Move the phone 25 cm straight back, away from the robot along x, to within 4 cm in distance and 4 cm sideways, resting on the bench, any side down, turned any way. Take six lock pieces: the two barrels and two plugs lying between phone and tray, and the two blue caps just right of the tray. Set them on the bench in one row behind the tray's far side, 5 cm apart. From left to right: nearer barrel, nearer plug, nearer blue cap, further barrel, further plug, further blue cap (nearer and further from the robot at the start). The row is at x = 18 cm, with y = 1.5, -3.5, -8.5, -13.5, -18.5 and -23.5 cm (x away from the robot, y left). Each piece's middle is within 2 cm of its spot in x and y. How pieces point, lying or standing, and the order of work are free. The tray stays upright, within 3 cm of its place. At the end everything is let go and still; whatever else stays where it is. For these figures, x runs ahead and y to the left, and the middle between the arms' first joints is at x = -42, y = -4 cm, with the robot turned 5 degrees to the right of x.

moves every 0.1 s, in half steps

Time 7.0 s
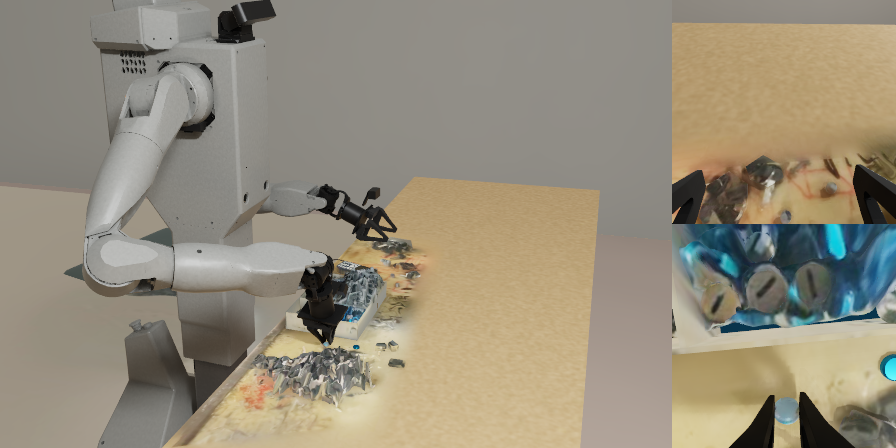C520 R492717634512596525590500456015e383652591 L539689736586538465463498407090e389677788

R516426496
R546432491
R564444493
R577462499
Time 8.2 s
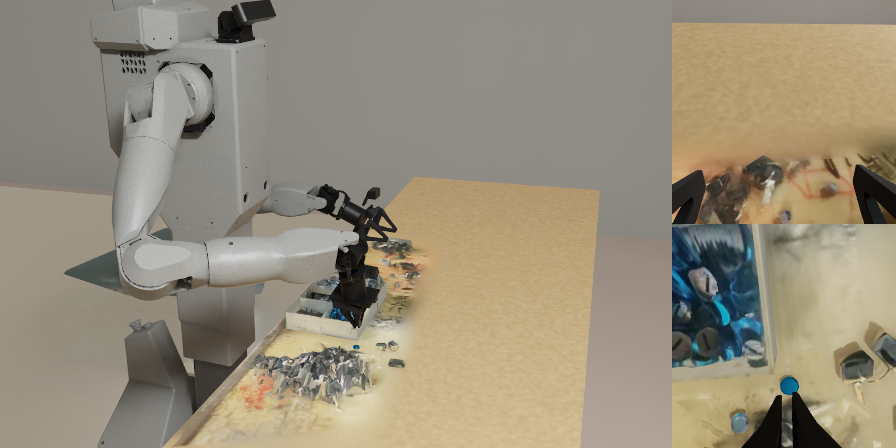C520 R511708634511597523590500456007e400656594 L539689736586538465463498407090e389677788

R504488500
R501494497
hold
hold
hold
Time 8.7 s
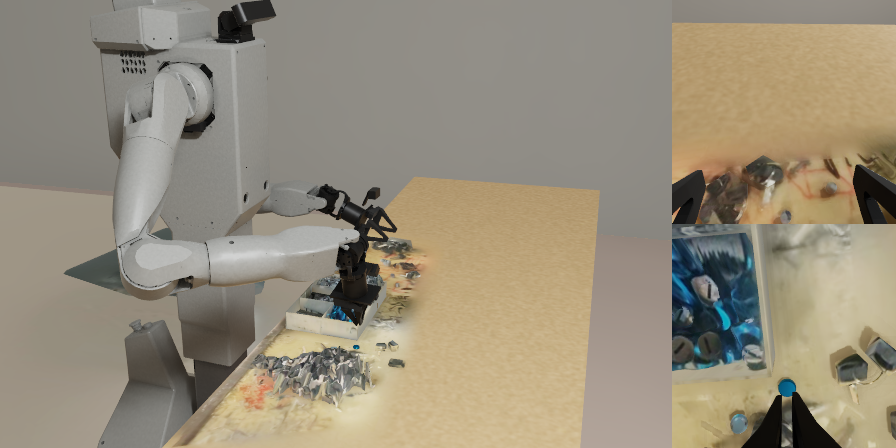C520 R511707635511597523590500456007e400655594 L539689736586538465463498407090e389677788

R478500491500494500522
R456498485500490500522
R440504476500488500513
R436514473500490500500
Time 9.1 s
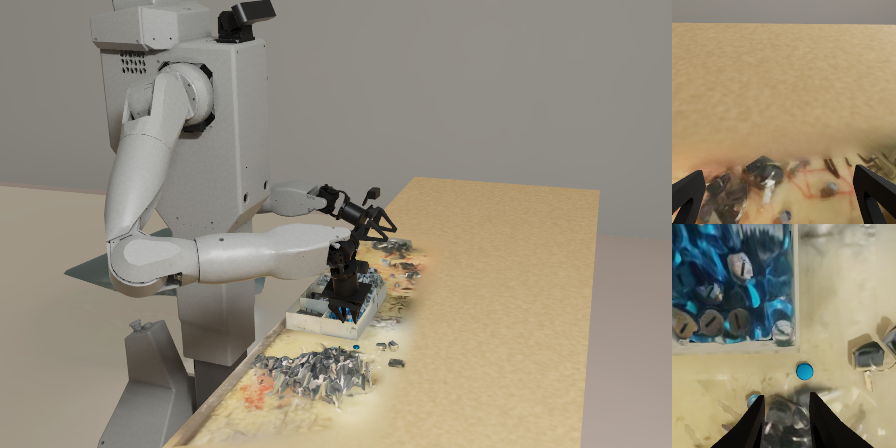C520 R504705632511596524593499462027e395652591 L539689736586538465463498407090e389677788

R455514483500492500500
R466520489499494503500
R474520493500494500500
R476520494502492499500
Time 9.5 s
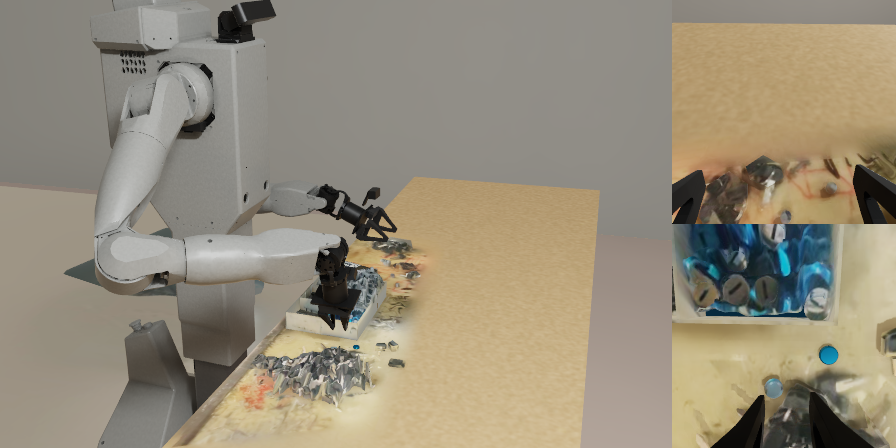C520 R499708630510596525594498467027e389650589 L539689736586538465463498407090e389677788

R474522493501494502500
R485520493
R493518498
R496520500
